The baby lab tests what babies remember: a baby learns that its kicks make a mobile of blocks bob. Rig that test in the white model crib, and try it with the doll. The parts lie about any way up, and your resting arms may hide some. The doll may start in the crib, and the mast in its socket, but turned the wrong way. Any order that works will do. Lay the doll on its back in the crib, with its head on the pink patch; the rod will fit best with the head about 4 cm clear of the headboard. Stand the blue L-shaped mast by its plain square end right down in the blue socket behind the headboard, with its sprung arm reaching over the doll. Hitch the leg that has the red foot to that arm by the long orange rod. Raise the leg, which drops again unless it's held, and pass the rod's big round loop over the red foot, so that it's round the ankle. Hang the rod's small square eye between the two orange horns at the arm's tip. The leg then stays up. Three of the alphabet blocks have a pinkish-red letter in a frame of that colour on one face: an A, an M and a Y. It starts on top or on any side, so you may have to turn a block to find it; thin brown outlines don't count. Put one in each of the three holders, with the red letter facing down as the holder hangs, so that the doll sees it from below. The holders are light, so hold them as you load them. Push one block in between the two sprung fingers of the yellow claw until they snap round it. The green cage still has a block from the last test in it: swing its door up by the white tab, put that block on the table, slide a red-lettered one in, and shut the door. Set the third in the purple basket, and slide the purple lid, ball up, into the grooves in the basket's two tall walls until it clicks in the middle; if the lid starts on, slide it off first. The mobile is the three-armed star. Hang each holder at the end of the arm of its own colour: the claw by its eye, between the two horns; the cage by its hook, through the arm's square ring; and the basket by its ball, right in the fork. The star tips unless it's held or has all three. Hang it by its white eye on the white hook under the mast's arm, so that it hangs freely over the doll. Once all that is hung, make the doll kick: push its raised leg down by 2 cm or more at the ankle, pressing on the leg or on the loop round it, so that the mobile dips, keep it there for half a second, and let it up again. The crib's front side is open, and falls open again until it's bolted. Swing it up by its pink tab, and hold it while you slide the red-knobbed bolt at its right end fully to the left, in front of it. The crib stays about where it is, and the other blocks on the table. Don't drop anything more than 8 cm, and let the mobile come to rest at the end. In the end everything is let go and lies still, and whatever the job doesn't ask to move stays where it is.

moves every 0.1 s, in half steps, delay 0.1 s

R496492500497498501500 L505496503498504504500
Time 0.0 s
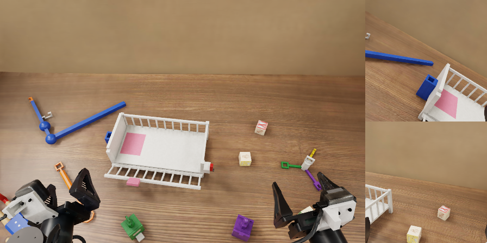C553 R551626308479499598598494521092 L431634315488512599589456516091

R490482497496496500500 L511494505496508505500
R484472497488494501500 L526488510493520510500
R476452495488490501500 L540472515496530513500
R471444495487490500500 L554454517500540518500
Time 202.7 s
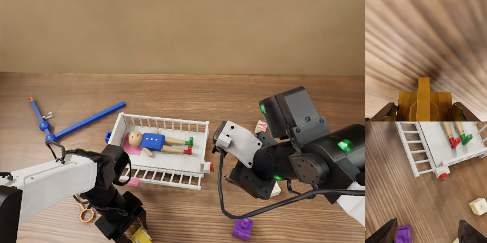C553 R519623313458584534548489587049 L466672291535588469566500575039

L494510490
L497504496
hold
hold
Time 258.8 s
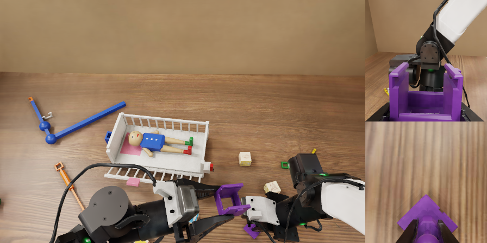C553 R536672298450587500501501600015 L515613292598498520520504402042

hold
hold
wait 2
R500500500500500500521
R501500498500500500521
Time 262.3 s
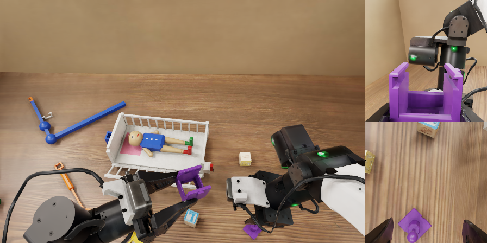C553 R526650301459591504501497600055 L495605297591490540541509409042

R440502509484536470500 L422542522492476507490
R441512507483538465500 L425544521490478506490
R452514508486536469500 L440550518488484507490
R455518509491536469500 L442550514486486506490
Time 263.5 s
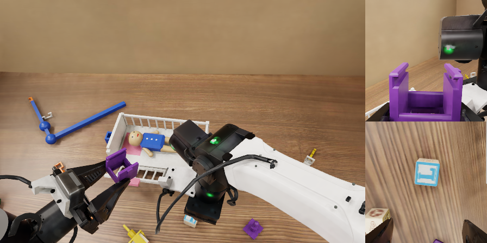C553 R503651303489599499530505595055 L466608306574495567567509427042

R486522502501510485500 L484536501487500498490
R488522503500510487500 L486536502488500497490
R488520503500508487500 L483536503488498497490
R492520503501506489500 L490536502488500497490
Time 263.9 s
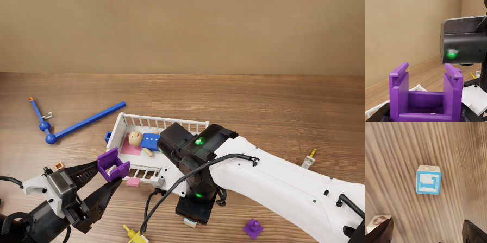C553 R500652303493600498534504594055 L463609306572496569569509428042

R493520501502506487500 L490536502488500497490
R491520500502506487500 L488534503488498497490
R489520499500506487500 L482534505488498497490
R494520499501506489500 L489534504488498497490
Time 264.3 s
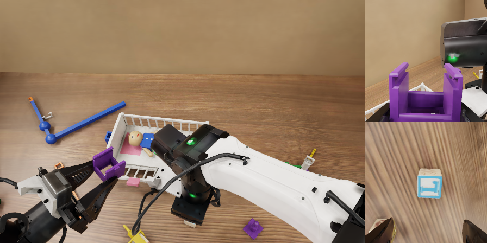C553 R499653302496600497536504593055 L460609307571496570570509430042

R496518503503504490500 L495534502489502495490
R499516502502502492500 L499532502491502496490
R497516501502502492500 L499532502489500495490
R497516501502502492500 L498536504487500494490
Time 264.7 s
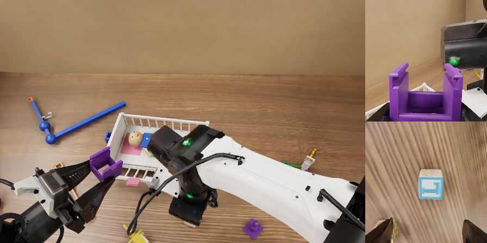C553 R498653302496600498537504593055 L460608306571495570570510429042

R499516502502500492500 L498536504487500494490
R499514502501500494500 L498526504491500496490
R501506503 L499514502
L499506502
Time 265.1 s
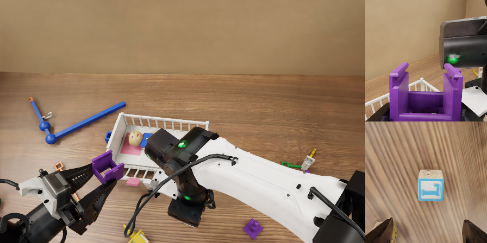C553 R498655302500600498538502593055 L460613307571497570570505429042

hold
hold
hold
R506520496498500499500
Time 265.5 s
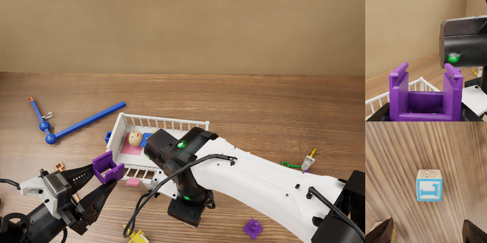C553 R498655303500600498538502593055 L460613307571497570570504429042

R514538494495502497500
R517554493495502497500
R519562489493502497500
R516546490493502497500
R515538492492502498500
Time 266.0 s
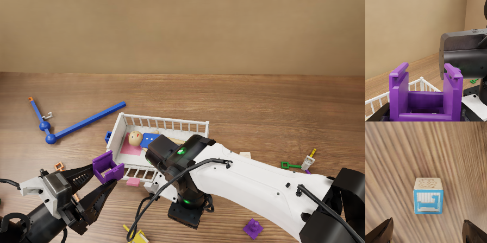C553 R498662303499600499538501593055 L460613307571497570570504429042

R512536494
R514536494496502500500
R517534493494502499500
R517532493494502499500
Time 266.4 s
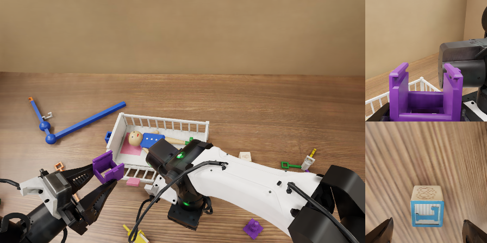C553 R498665303499600499538501593055 L460613307571497570570504429042

R514530494494502499500
R513532491494500499500
R509530491
R510528489496500500500
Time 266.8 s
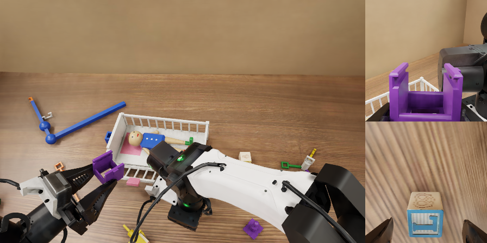C553 R497668304498600500538501592055 L460613307571497570570504429042

R511524487
R515518487494500499500
R514514489494500499500
R514514489494500499500
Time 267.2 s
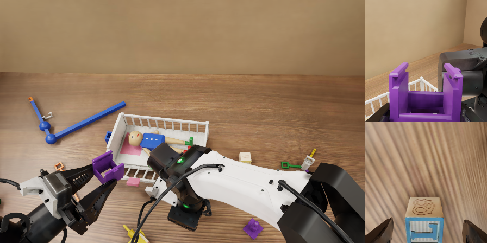C553 R497669304497600501538500592055 L460613307571497570570504429042

R512514488494500499500
R510510489
R504506495
hold
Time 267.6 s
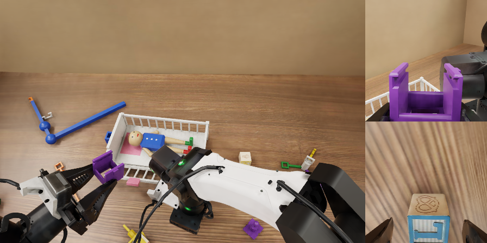C553 R498670303498600498538502592055 L460613307571497570570504429042

hold
hold
hold
hold
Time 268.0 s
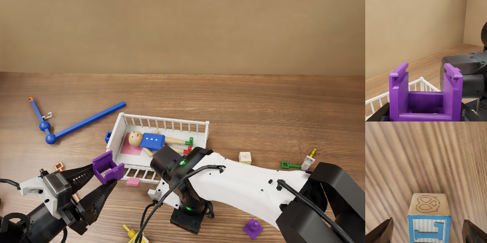C553 R498670303498600498538503593055 L460613307571497570570504429042

hold
R500500500500500500463
R501500498500500500463
R503500499500500500481
R503500499500500500489
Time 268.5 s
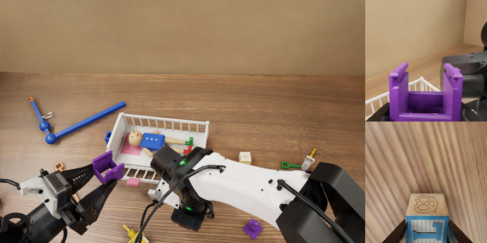C553 R498670303498600498538503593029 L460613307571497570570504429042

R503500499500500500489
R501500498500500500489
R496472509503502504490
R489446517505504507490
R491420518505514513490
R486398520504522520490
R482386518503534526490
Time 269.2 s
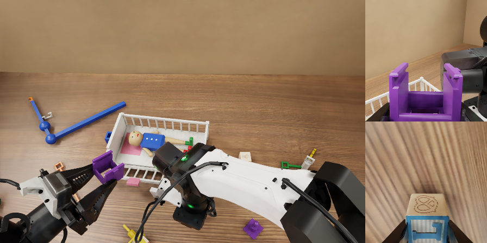C553 R500665303497600495542505591029 L460613307571497570570504429042

R479386516499542529490
R481392511496546531490 L496500485502502505490
R480392510493548532490 L494498471504504511490
R480392508493550532490 L493502468497518514490
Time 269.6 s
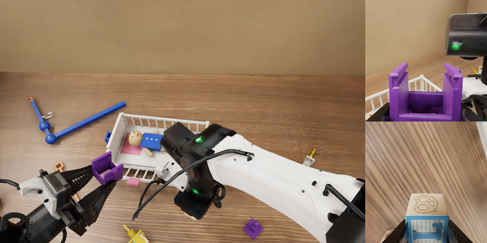C553 R500653304486599493559514580029 L458616306570501571571500430042

R479390507493550532490 L499496470496534518490
R482400505495544529490 L522500464506544519490
R483408503496540527490 L541500457535550524490
R486416502495536524490 L550508453547546523490
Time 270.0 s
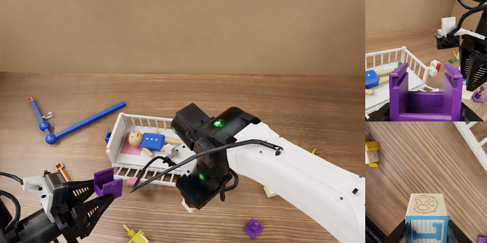C553 R499642304474596493573525564029 L459624301580514558560480422042

R488416503496534522490 L554514466546546525490
R487412505496534522490 L556524476540546524490
R487418505498530521490 L552532481523538516490
R489418504498532521490 L549538499507528512490
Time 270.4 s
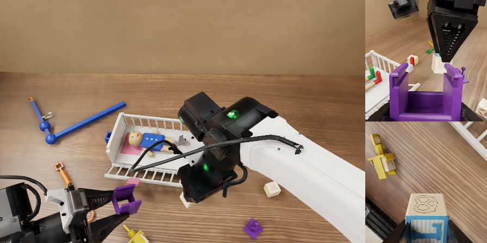C553 R498635304466594493580533551029 L468629296591514539539501408042

R493418501496534522490 L550534516501524512490
R493412501496536522490 L549530522487518509490
R492408503498536523490 L545532522479512507490
R492418494498534523490 L540524519484508506490
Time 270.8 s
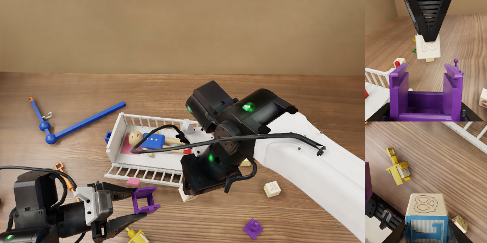C553 R498627304458591496584540536029 L476632300595518526524511404042

R494430486498534521490 L536520517488506506490
R494456481503530517490 L531518515488504506490
R494480481505526513490 L525512512491502505490
R497496479503520508490 L519506511494502504490
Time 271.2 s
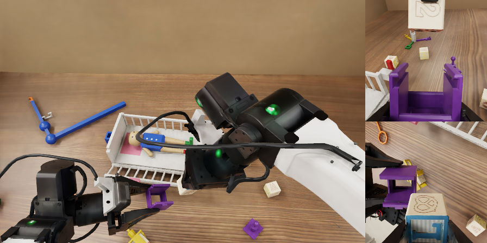C553 R497622303450587504585548523029 L482636303595521521520508402042

R493496488506516505490 L514500509
R491488500512514503490 L514496509499502502490
R490484506516514503490 L514490509504502500490
R489484508518514504490 L514490509
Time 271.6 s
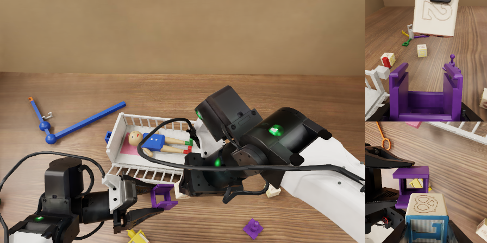C553 R495624303448585509585549520029 L483637303596522520518507402042

R491484509518514504490 L514490509502502501490
R496482505513510502490 L511494505
R501482503509508500490 L508492506
R502482501508506502490 L506486505
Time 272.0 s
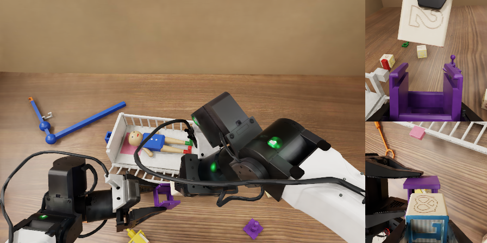C553 R494624304447584515585550519029 L484638304596522519518507402042

R500482500508504502490 L506486505
R501480498506504501490 L506486505
R501478498508504502490 L506486505
R500480500506502501490 L504486506
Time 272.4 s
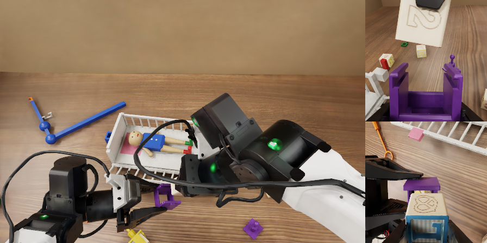C553 R494623303448583517585550518029 L485638303596523519517506402042

R500486500 L503486508
R499492502 L501486507
R497492501 L500490504
R497492501 L501494503
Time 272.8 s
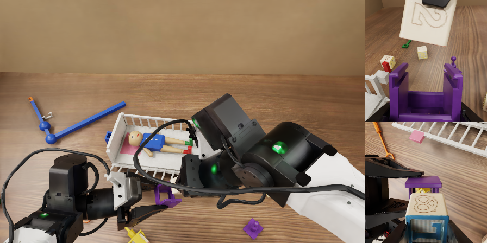C553 R494623303448583518585549519029 L485636304596522519518508402042

R497492501
R499494502
hold
hold
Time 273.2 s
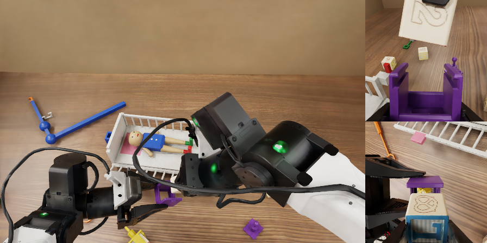C553 R494621304448583519585549519029 L485636304596522519518508402042

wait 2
R499506502
R497510505497500501490
R496514505496498500490
R493516505495496502490
R491516505495496502490
R491516505495496502490
R493514505
R494512504
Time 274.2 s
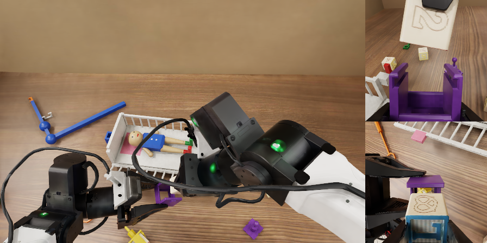C553 R494622303447583517585550519029 L485636305596522519518508402042

R496512505
R496512505
R498512504
R499510502
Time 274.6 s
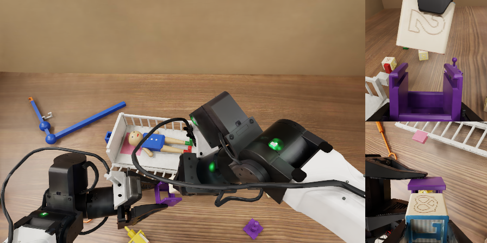C553 R493623304447583516584550519029 L485636304596522519518508402042

R500506500
R501506498
R501506498
R503504499
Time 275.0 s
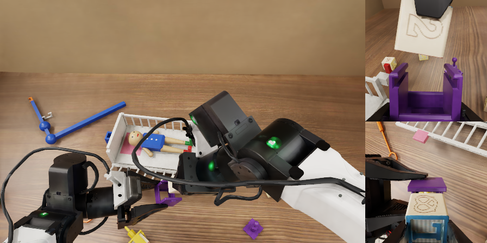C553 R493623304446583516584551519029 L485636305596522519518508402042

R503506499
R503506499
R501506498
R501504498
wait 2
R497506496
R496510494499498497490
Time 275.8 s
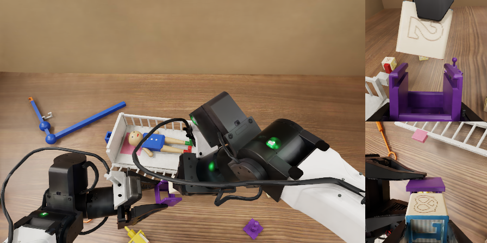C553 R493624304446583515584551519029 L485636305596522519518508402042

R495512493
R493512497
R493508492502500501490
R495504487
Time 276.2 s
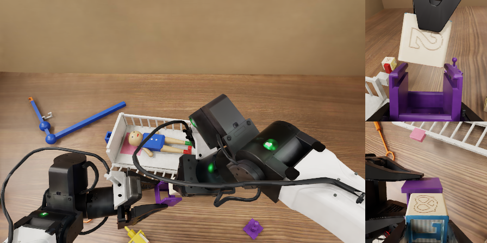C553 R493626304446583515584551519029 L485636305596522519518508402042

R498500481
R501496476
R501490480
R500488482
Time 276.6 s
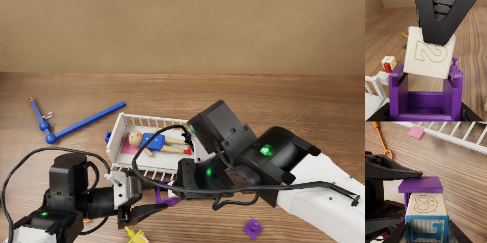C553 R493627303447583515584550519029 L485636304596522519517508402042

R495488493497500501490
R492486503496498500490
R491486505489494499490
R491488505483490498490
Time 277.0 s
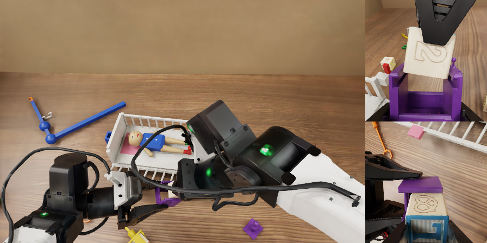C553 R492627303448585513585549518029 L485636304596522519517508402042

R489488504482486500490
R488486503484484501490
R487488500488486503490
R489492499491488505490
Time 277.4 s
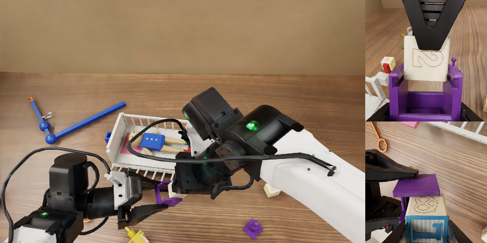C553 R492629304451587500586548517029 L485636304596522519517508402042

R494498495493492510490
R498502495494494513490
R500506491494496513490
R499510488493496519490
